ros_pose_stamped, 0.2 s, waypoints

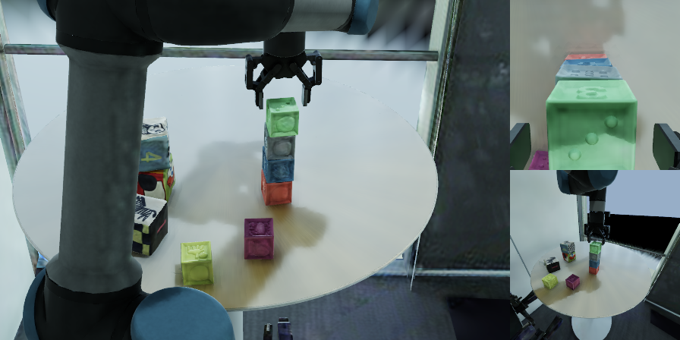R 600 -118 223, 0 0 -100, 16 -99 0, 75. Camera -562 -97 873, 82 2 -57, 3 -100 0
pose: {position: {x: 0.5999, y: -0.1180, z: 0.2234}, orientation: {x: -0.997, y: -0.081, z: -0.001, w: 0.001}}
gripper: {position: 0.0747}

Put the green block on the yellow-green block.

pose: {position: {x: 0.5992, y: -0.1182, z: 0.2022}, orientation: {x: -0.997, y: -0.082, z: 0.002, w: 0.002}}
gripper: {position: 0.0750}
